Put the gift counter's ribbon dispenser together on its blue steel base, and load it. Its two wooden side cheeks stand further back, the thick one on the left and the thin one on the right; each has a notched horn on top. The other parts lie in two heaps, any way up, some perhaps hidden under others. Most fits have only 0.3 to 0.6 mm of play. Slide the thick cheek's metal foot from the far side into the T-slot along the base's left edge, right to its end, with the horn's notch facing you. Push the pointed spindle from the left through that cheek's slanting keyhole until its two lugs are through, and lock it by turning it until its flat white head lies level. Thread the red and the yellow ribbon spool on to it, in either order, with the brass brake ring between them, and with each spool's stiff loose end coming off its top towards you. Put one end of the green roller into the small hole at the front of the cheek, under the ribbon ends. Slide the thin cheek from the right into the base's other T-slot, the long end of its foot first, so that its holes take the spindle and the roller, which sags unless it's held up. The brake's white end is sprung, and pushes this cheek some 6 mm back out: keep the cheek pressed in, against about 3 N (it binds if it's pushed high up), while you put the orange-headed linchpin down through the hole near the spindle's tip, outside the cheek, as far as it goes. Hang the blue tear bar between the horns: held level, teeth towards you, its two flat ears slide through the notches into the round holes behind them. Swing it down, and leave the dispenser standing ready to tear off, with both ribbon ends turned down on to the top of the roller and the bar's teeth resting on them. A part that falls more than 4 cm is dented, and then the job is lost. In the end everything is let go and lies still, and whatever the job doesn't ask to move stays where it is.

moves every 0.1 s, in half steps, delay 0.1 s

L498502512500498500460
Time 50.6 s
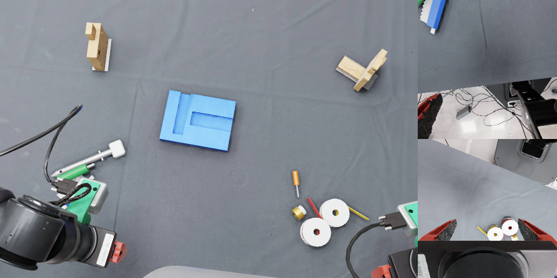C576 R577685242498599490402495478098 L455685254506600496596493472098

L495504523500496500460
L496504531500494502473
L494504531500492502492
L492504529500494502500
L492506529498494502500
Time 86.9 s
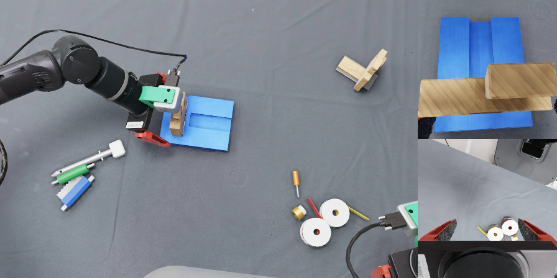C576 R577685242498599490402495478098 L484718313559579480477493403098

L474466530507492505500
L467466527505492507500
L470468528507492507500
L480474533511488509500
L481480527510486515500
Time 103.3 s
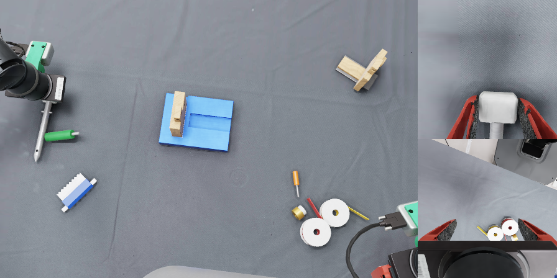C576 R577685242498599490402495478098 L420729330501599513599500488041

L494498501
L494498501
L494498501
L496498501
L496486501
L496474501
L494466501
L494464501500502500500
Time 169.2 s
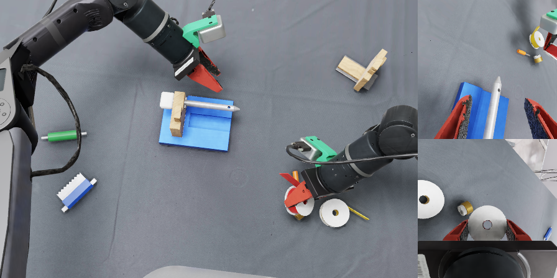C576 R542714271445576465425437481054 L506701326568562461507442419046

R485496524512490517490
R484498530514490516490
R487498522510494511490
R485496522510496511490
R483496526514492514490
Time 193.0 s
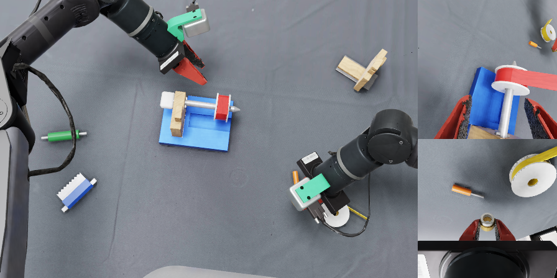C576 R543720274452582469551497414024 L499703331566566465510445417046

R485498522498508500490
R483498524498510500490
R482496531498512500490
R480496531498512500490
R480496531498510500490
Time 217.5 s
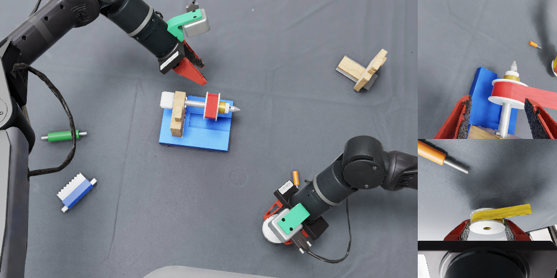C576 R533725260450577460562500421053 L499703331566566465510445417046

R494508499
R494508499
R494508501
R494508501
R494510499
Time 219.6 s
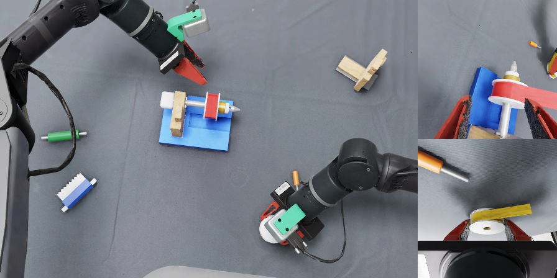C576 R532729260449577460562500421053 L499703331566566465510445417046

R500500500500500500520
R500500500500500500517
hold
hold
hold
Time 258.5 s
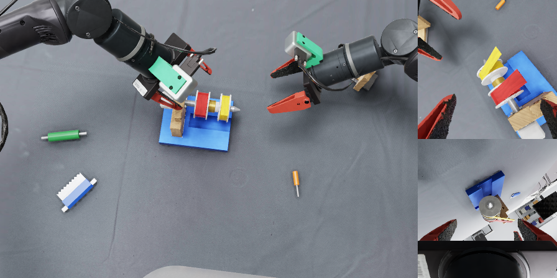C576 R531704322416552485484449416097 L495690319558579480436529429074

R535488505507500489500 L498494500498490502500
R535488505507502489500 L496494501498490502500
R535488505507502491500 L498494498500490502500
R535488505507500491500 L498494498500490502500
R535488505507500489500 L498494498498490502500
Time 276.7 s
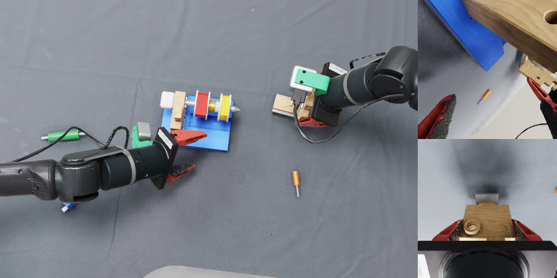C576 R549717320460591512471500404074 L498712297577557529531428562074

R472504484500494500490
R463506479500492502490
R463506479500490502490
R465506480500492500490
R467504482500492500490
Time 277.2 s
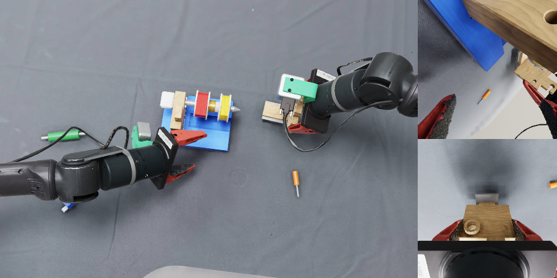C576 R544717317459591511475500403074 L498712297577557529531428562074

R467504482500492500490
R472504484500494500490
R474504483498494502490
R476504485498494502490
R476506487
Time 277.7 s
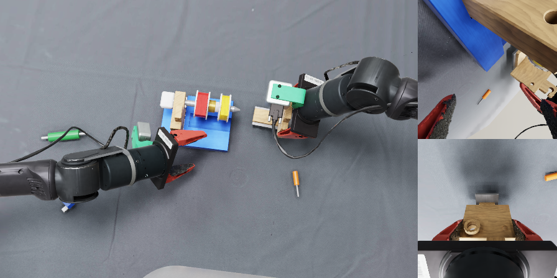C576 R539717314459591509479500402074 L498712297577557529531428562074

R476504487500494500490
R478504487
R480504489
R482504488
R482506488500496500490
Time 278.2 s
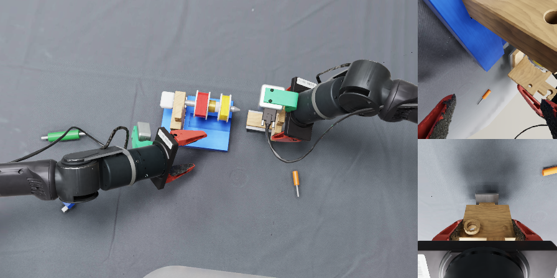C576 R535717313459591508481500402074 L498712297577557529531427562074

R484506488
R485504490
R487504490500496502490
R487504492
R487504492
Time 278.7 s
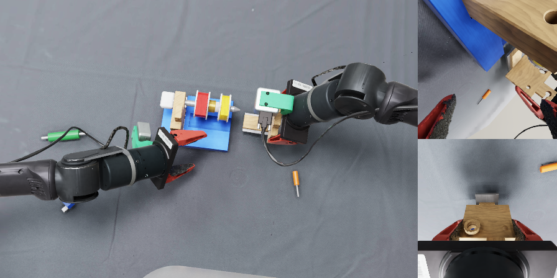C576 R534717312458591508482501402074 L498712297577557529531427562074

R487504492
R485504492500496500490
R487504492
R487504492
R489504491
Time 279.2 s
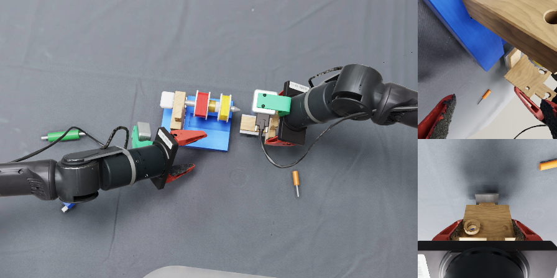C576 R532717311458590508483501401074 L498712297577557529531427562074

R487504492
R487504492498496500490
R487504492
R487504492
R491504493
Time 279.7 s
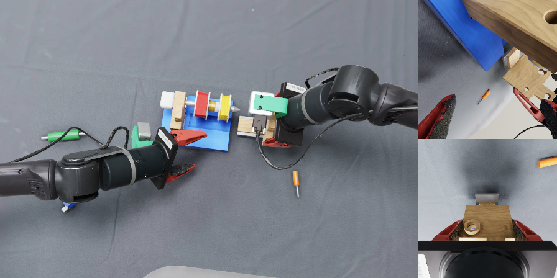C576 R531717310458591507485501401074 L498712297577557529531427562074

R493504493
R493504495
R493506495
R493506495
R496504497
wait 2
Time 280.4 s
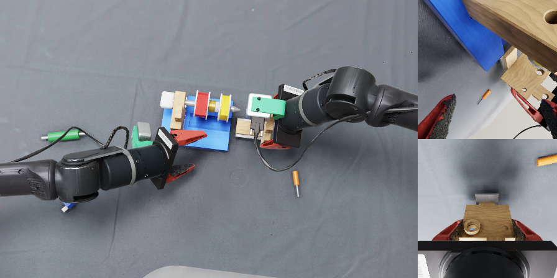C576 R530717309458591506485500401074 L498712297577557529531427562074

hold
R494498501
R492496501
R490496503
R493494505
R493494507
R495494507
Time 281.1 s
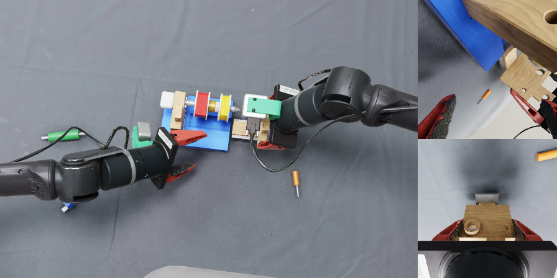C576 R528717309458590506486500401074 L498712297577557529531427562074

R495494507
R497494504
R499494504
R499496504
R497496504
R497496504
R494498503
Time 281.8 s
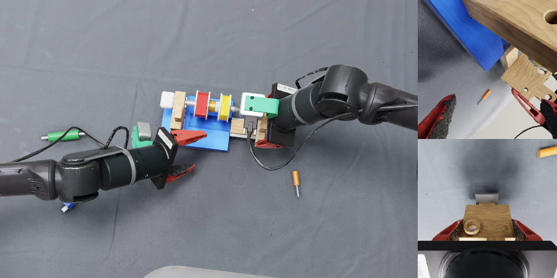C576 R527717310458591506486500401074 L498712297577557529531427562074

R492498503
R490498501
R490498501
R488498502
R486498502
R484496500
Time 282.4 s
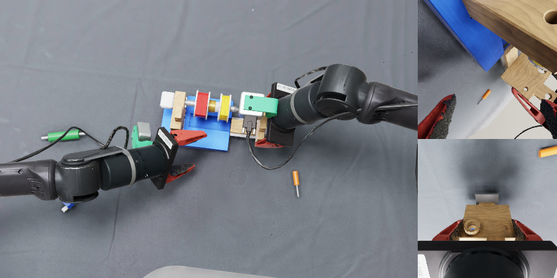C576 R527717310459591506485500401074 L498712297577557529531427562074

R484496500
R484498500
R484496500
R486496500
R488496502
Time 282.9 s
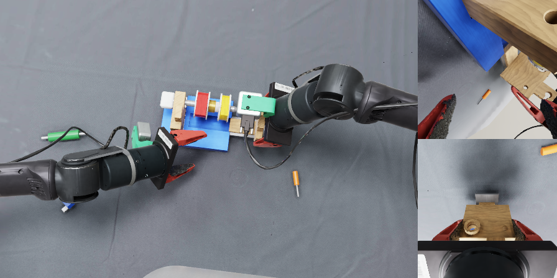C576 R526717310460591506485500401074 L498712297577557529531427562074

R490496501
R490496501
R494496501
R494496501
R494496501
R496496501
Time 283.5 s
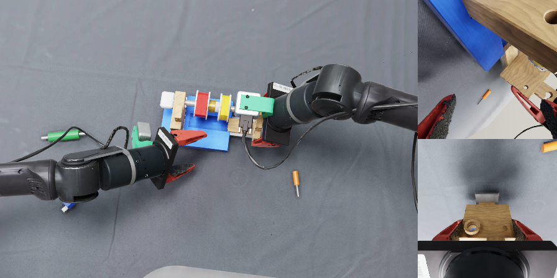C576 R525717310459591506485500401074 L498712297577557529531427562074

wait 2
R496498501502498502490
R494498501
R492500501503500504490
R490500501
R490500501
R492502501501500504490
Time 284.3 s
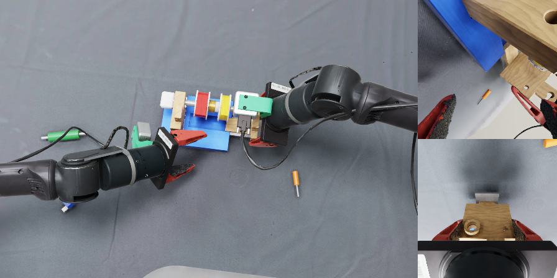C576 R524717311457590507486501401074 L498712297577557529531427562074

R492502501
R492502501
R492502501501500504490
R490500501
R488500502501500506490
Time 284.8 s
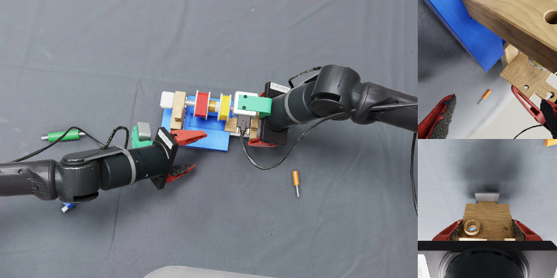C576 R524717311456590507486501401074 L498712297577557529531427562074

R486500502503500506490
R484502502503502508490
R482500502501502508490
R484500500501500506490
R488500502
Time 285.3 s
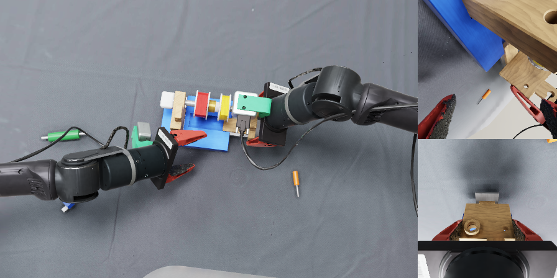C576 R523717311455589507486501401074 L498712297577557529531427562074

R488500502
R488500502
R488500502
R490500501
R490500501
R492498501
hold
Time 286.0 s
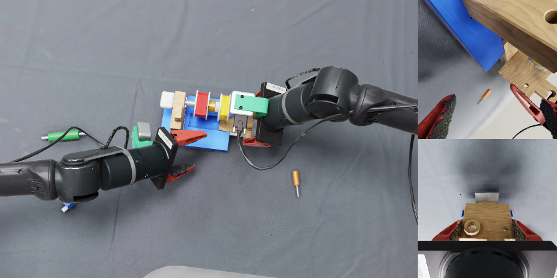C576 R521717311453588508486501401074 L498712297577557529531427562074

hold
hold
R502500500500500500524 L488498502507506507460
R504500499500500500524 L476498505514512512460
R506500499500500498520 L471496508516512514473
R520512495497502494500 L465496511518512516492
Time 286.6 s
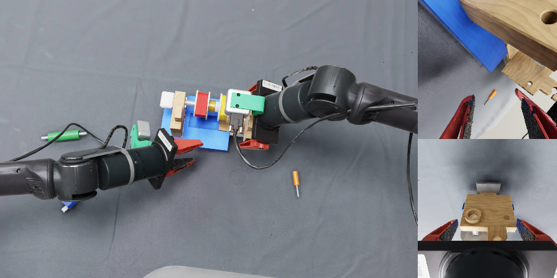C576 R519715312451587509487502401095 L496713296576559528538426556038

R518514496 L467496508520514515500
R512510496 L471496508516512514500
R516498498 L477496507512510511500
R520484499 L480496505511510509500
R522476501 L482496504511508509500
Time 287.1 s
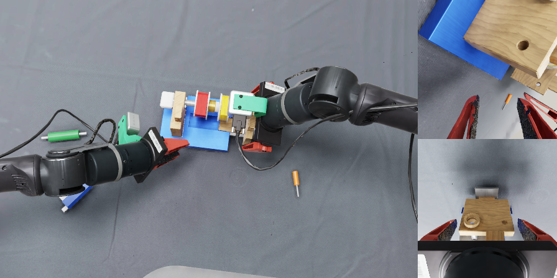C576 R521716311452587508486501401097 L490713298572564528552424540033

R523472505 L482496504509508509500
R521474503 L484496504509508509500
R518474502 L483496506511510509500
R518472502 L480496505512510511500
R520470501 L478496505512510511500
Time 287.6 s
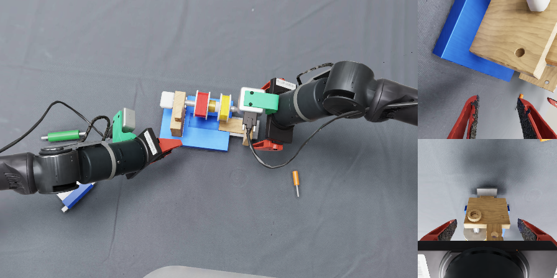C576 R525710310452587508486501401097 L486714298569567528560426528033

R520470501 L478496505512510511500
R516478502 L484496504507508507500
R508490503 L480496505509510509500
R504496501 L473498508514516514500
L469500510514516514500
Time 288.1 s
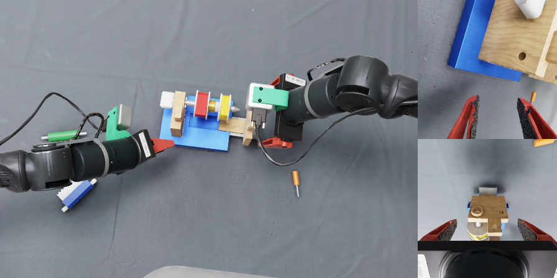C576 R528705310452587508486501401097 L481714299566570527569429515033

L469498512514514512500
L467500512514516514500
L463502513514514516500
L465500513514514514500
L465498511514518514500
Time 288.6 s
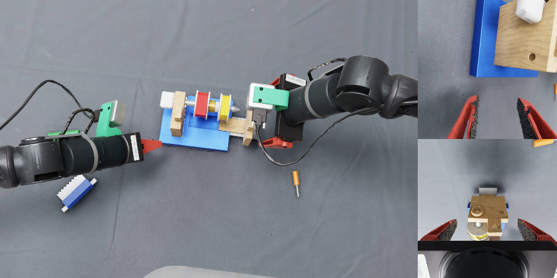C576 R528705310452588508486501401097 L475715300562574526578437495033

L467498510512516515500
L465498513512516515500
L465500511512518515500
L465500513512516515500
L467500510512516515500
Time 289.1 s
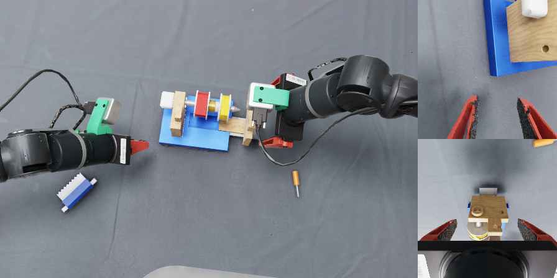C576 R528705310452588508486501401097 L468715301557579524582449474033

L467498510512518515500
L467498510510518513500
L465498511510518513500
L463500511510518513500
L465498511510516513500
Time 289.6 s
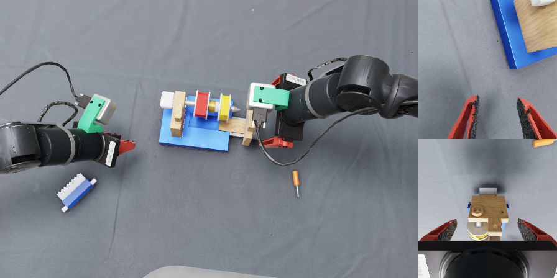C576 R528705310452588508486501401097 L462716302552582522580461454033

L465498511510518513500
L465498511510520513500
L465500511508518513500
L465498511508520511500
L465498511508520511500
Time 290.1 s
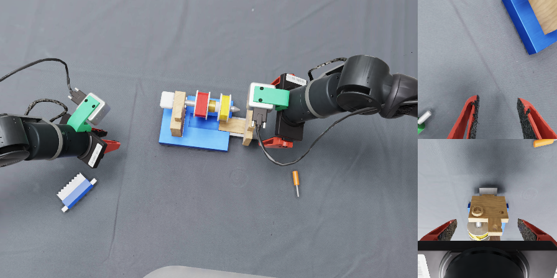C576 R528705310452588508486501401097 L454717303547586520573474437033

L463498511508518511500
L465498509508520511500
L465498509506520511500
L465498511506520511500
L477498509505512505500
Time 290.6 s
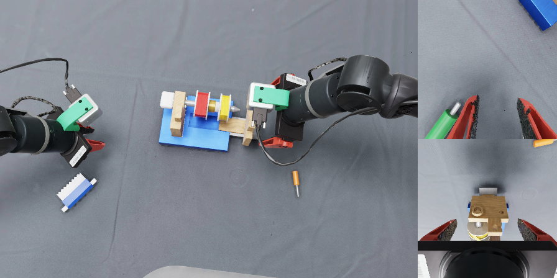C576 R528705310452588508486501401097 L447717304543589516561485422033

L477498509505512505500
L471498508505518507500
L465498509505520509500
L473498508503512506500
L475498507503512506500
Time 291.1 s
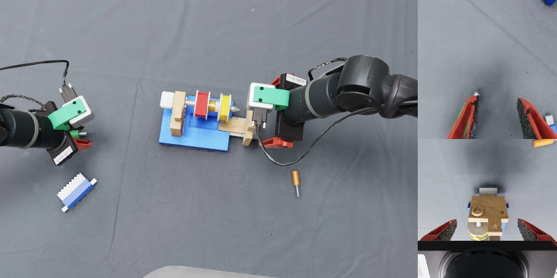C576 R528705310452588508486501401097 L441718305540591513549491413033

L473498508503518506500
L469498508503518506500
L473496508503514506500
L475496507503512506500
L477498507503512504500
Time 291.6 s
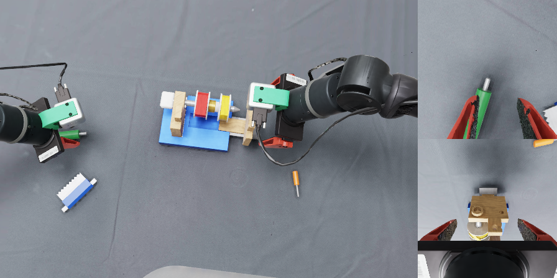C576 R528705310452588508486501401097 L436718306538592510535495407033

L479498507503512504500
L478498505503510504500
L481496507502508502500
L482496504500508502500
L484498504501506504500
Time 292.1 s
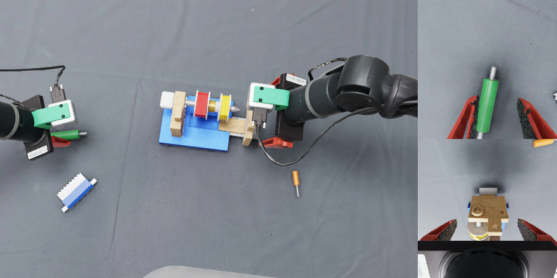C576 R528705310452588508486501401097 L431718307537593507525498403033

L489496506502506502500
L489496506502506502500
L486498504500506502500
L486498504
L490496503500504500500
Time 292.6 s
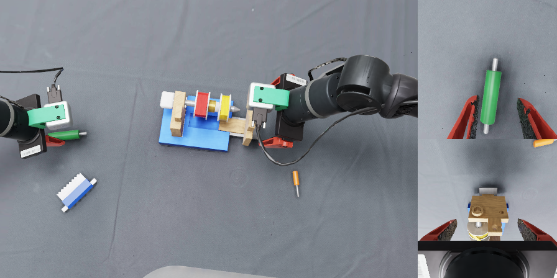C576 R528705310452588508486501401097 L429719307535593506520499402033

L490496503502506500500
L491496505
L490498503500502502500
L490498503500504502500
L492496503
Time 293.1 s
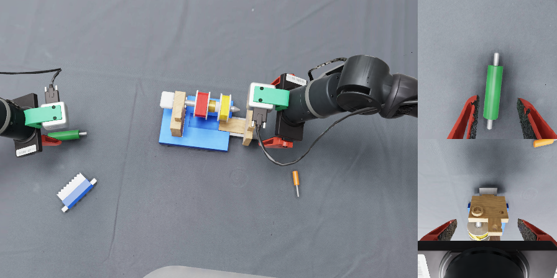C576 R528705310452588508486501401097 L427719308535593505516499401033

L493496505502504500500
L492496503
L492496503500502502500
L492496503500504502500
L493496505
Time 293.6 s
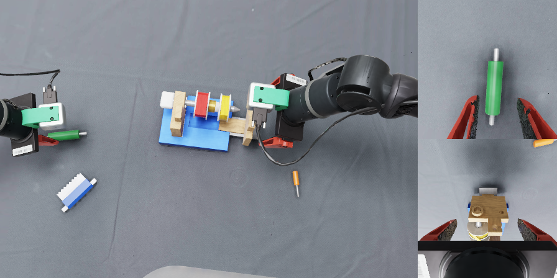C576 R528705310452588508486501401097 L426719308535594504513500401033

L493498505500504500500
L494498503
L496496503
L498496502
L498496502
